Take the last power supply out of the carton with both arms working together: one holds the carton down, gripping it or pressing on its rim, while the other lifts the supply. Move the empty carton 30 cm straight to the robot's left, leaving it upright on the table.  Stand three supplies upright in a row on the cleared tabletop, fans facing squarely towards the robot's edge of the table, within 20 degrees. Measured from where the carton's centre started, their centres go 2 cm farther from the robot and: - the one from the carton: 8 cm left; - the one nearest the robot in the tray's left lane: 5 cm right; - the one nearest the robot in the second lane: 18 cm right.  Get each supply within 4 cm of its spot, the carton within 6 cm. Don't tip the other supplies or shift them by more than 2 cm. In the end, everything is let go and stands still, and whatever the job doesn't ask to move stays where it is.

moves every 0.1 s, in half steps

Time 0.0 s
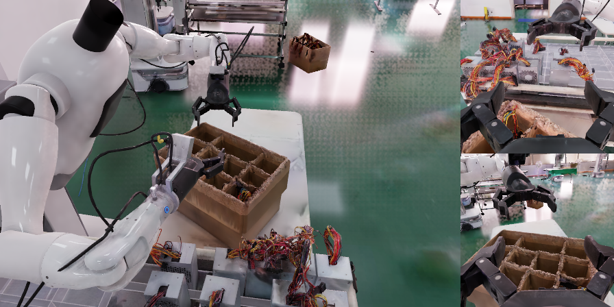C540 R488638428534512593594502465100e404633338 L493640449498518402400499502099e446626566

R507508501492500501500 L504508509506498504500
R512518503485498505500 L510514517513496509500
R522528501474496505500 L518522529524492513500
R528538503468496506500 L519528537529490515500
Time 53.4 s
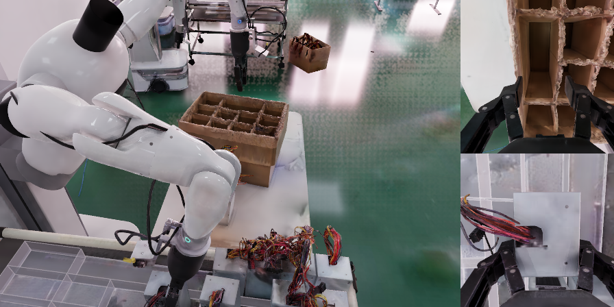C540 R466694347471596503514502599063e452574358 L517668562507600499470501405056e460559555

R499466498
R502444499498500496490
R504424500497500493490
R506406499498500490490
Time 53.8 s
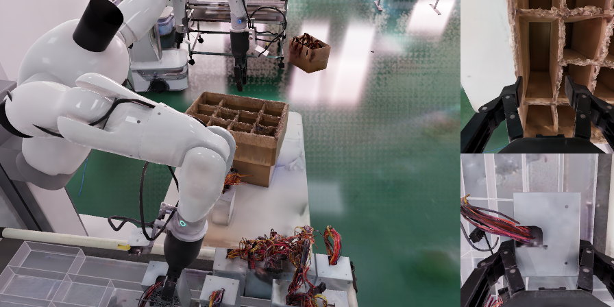C540 R467682348475597502514502599063e448565358 L517668562507600499470501405056e460559555

R504400498498500490490
R502416499498500495490
R502436499498500496490
R500464500
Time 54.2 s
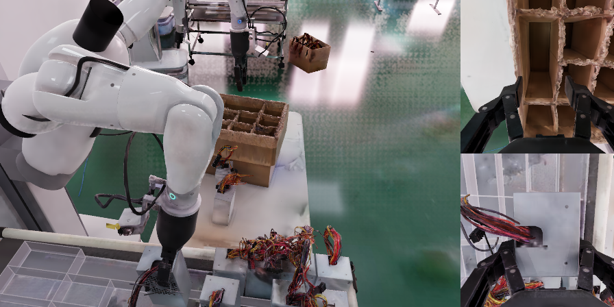C540 R467669348478598500514503599063e443556359 L517668562507600499470501405056e460559555

R500484500
hold
hold
R503498516500508500490
R510498531500516500490
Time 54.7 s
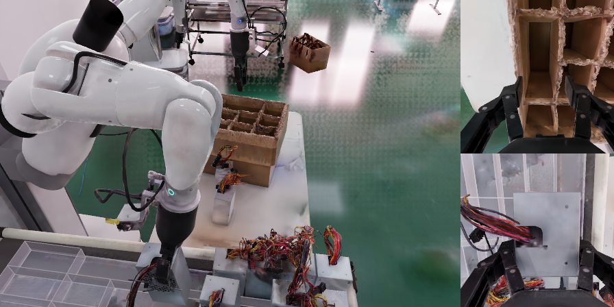C540 R467667350479598501518503598063e443555359 L517668562507600499470501405056e460559555

R516498554502524499490
R519498566502532499490
R513498544502518499490
R515498544502518499490
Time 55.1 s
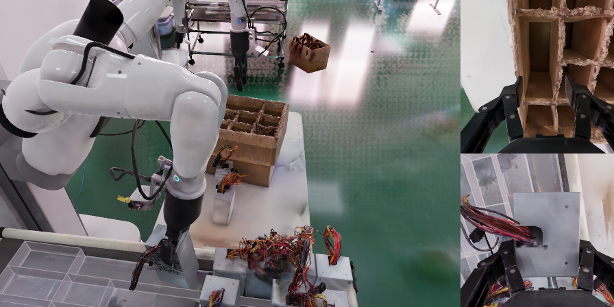C540 R470667360479598506533501594063e444554362 L517668562507600499470501405056e460559555

R517500556500530500490
R514500551503520501490
R515498548503520501490
R517500558501530502490
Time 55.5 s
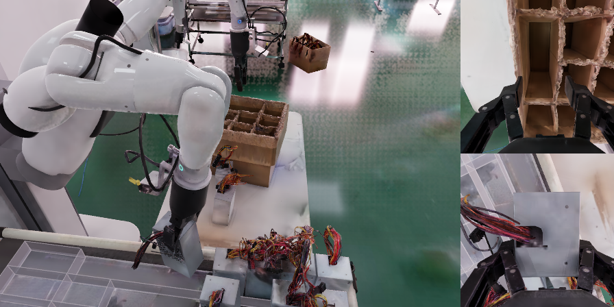C540 R472667368480598509550502586063e446553365 L517668562507600499470501405056e460559555

R513500553503520501490
R513498549502520499490
R517498558502530499490
R517498552504520498490
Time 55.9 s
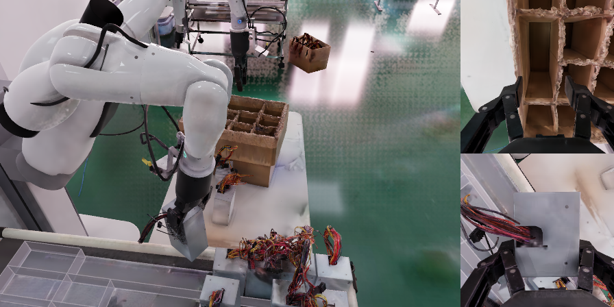C540 R475667381482597515567501574063e447551368 L517668562507600499470501405056e460559555

R516498550503520501490
R517500558501530502490
R515498553503520501490e501500502
R514498551502520499490e499500498
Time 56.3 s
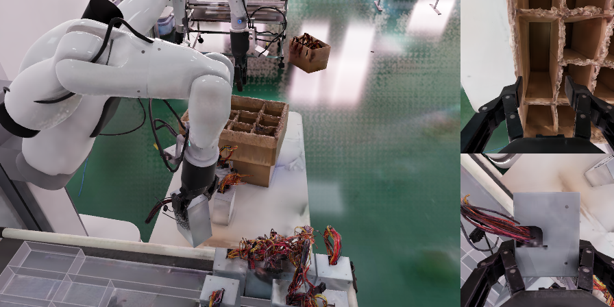C540 R478667391484597518579502562063e448551371 L517668562507600499470501405056e460559555

R517500558502530499490
R514498551504520498490
R519506551504520498490
R519516557503532501490
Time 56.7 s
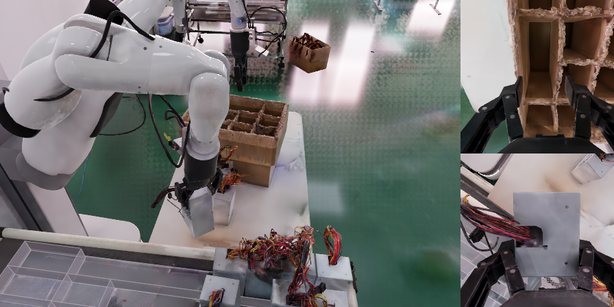C540 R480668401487597522589502545063e447549372 L517668562507600499470501405056e460559555

R522530569504536500490
R523540560503534501490e507514492
R515528533502520499490e506520484
R515534528504516498490
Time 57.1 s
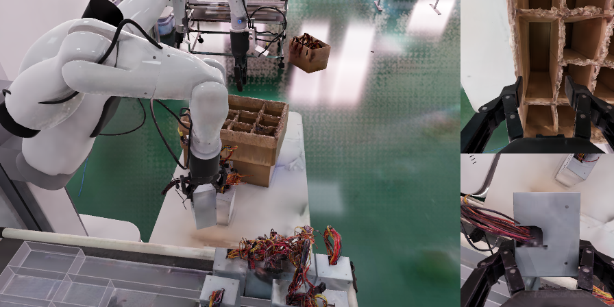C540 R483675410491596525596502527063e449551372 L517668562507600499470501405056e460559555

R517550528503526501490
R516548530503524501490
R512550532503522501490e515530489
R517558532503526501490e518540487
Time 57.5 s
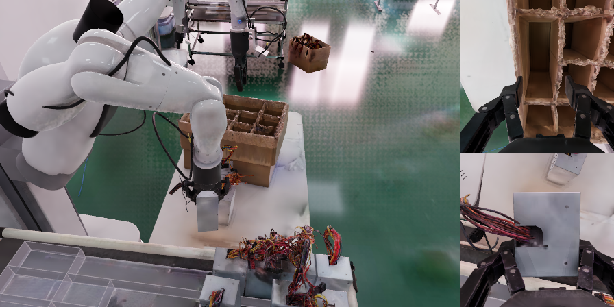C540 R485685414494596527599503511063e451555372 L517668562507600499470501405056e460559555

R516556530503522501490
R516558526503522501490
R515564528502522504490
R511564528502522504490
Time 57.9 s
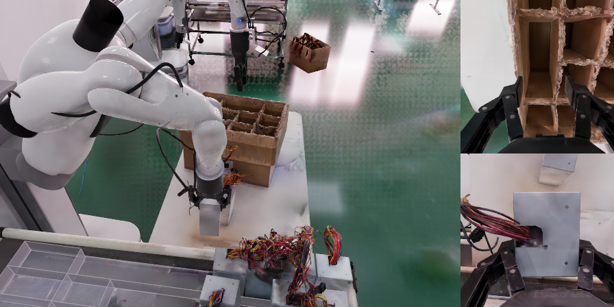C540 R488699420497596528600506493063e456563372 L517668562507600499470501405056e460559555

R512564526503518501490e522552495
R511568519503514501490e518560487
R508560514503508501490
R509558509501506497490
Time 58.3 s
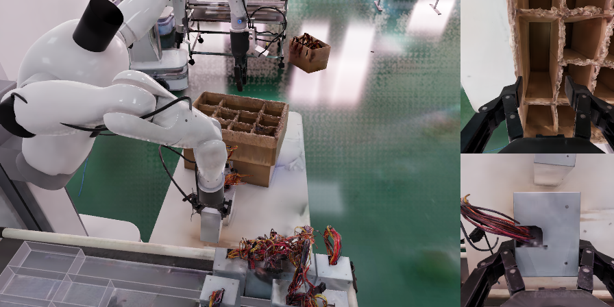C540 R489712423498596529598507484063e460573372 L517668562507600499470501405056e460559555

R510562508500506496490
R502558505
R502548505e506546489
R509538505500502496490e502540486
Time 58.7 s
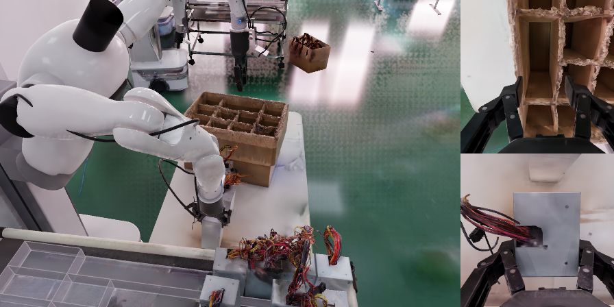C540 R489724423500596528598506482063e462581372 L517668562507600499470501405056e460559555

R509532505
R505526506
R507520506
R509510505503500497490
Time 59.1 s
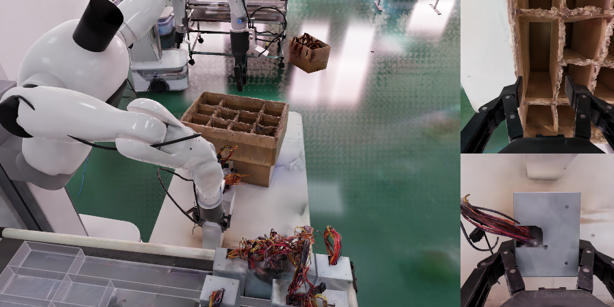C540 R488729423500596528598505482063e463586372 L517668562507600499470501405056e460559555

R509508505
R506510504
R506512504501502497490
R509512505
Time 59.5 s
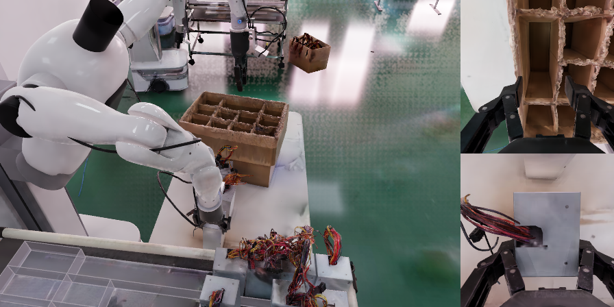C540 R489731423502596529598504482063e463588371 L517668562507600499470501405056e460559555

R507512506e498518490
R502506505e496516491
R505502502
hold
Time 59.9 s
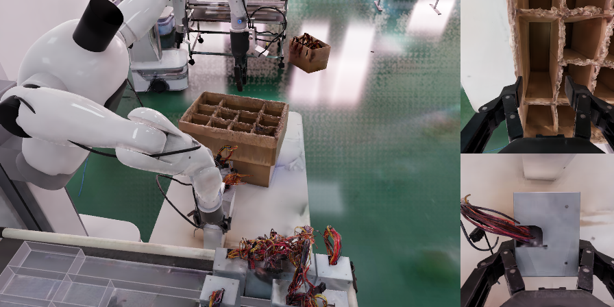C540 R489732423502596529598503482063e462590370 L517668562507600499470501405056e460559555

hold
hold
R503500501499502498522
R503500501499500498522
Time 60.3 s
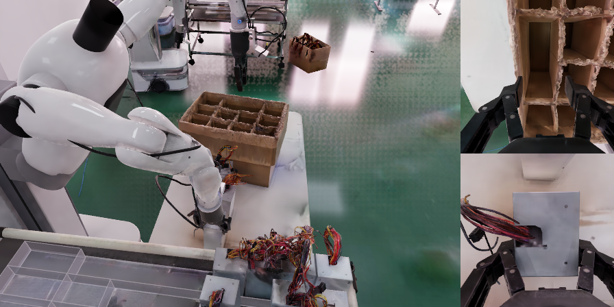C540 R489732424503596529598503481064e462590370 L517668562507600499470501405056e460559555

R503500501500498500520
R500500500500500500506
R496500500
hold
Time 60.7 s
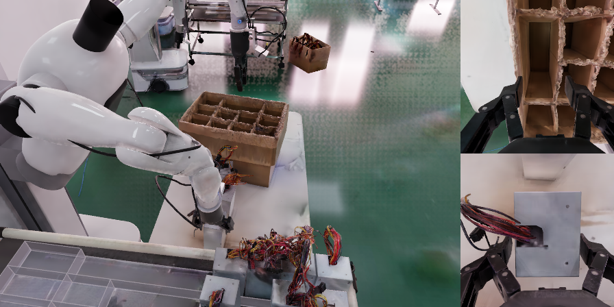C540 R489732424503596529598503481084e462589370 L517668562507600499470501405056e460559555

hold
R500482496
R500462489501500502500
R497434479501500506500
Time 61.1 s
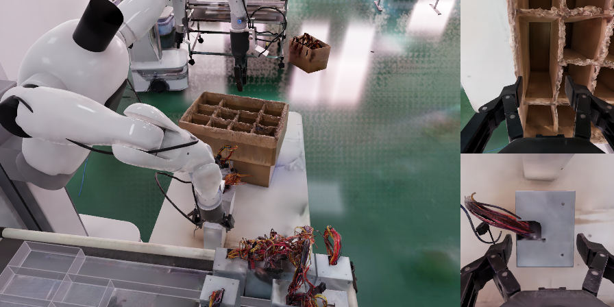C540 R489727422502596529598504482084e461586368 L517668562507600499470501405056e460559555

R497418473501500506500
R500406476502500504500e470454463
R495402480e469454466
R495400485501500502500
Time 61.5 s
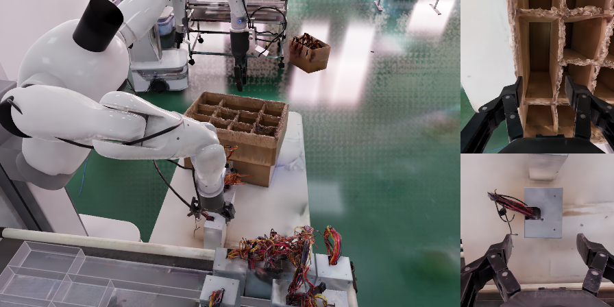C540 R489708418499596530598506482084e456576363 L517668562507600499470501405056e460559555

R498398490
R497402499
R500406500
R498426501
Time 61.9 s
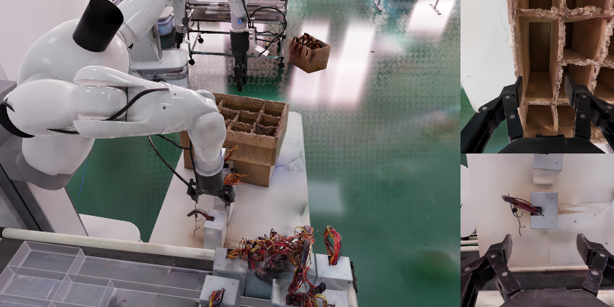C540 R489689417499595530598506483084e451565362 L517668562507600499470501405056e460559555

R500442500499502498500
R497470499e489494490
R498490501e495506489
R495504498
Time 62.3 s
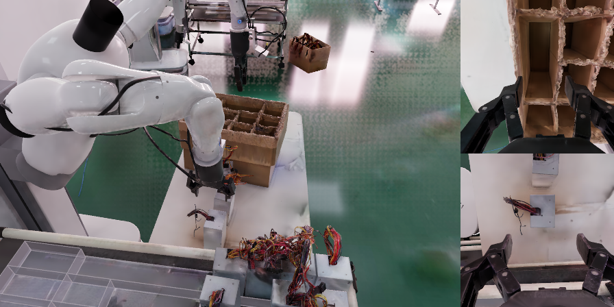C540 R489683417500596529598505482084e449563361 L517668562507600499470501405056e460559555

R496502500
hold
hold
hold
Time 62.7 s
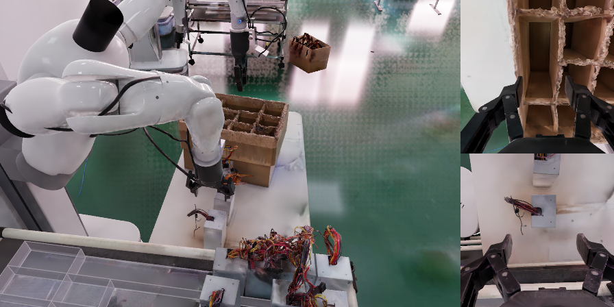C540 R489683417500596529598506482084e449563361 L517668562507600499470501405056e460559555

hold
hold
hold
hold
